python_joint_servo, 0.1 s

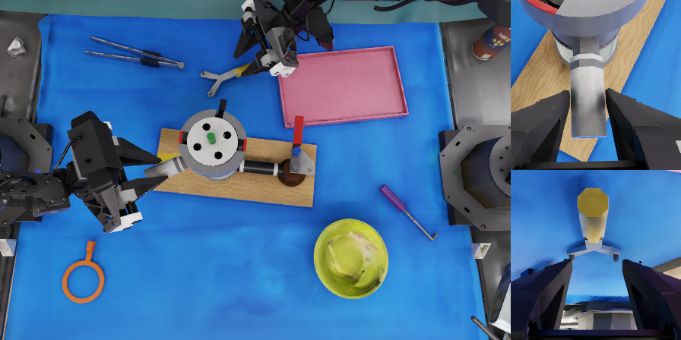R joints -37 31 5 52 46 87, 220 11 49, -24 58 -77, -93 -37 2, 37. L joints -22 -19 56 66 34 -95, -19 144 139, 28 -68 -68, -92 -38 0, 24. Camera -129 7 668, 21 -3 -98, 1 -100 3
right.servo_j([-0.653, 0.535, 0.086, 0.911, 0.811, 1.512])
right.gripper.move(0.037)
left.servo_j([-0.387, -0.335, 0.971, 1.152, 0.596, -1.664])
left.gripper.move(0.024)

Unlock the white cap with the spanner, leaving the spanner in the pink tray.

right.servo_j([-0.645, 0.566, 0.078, 0.928, 0.792, 1.492])
right.gripper.move(0.038)
left.gripper.move(0.000)
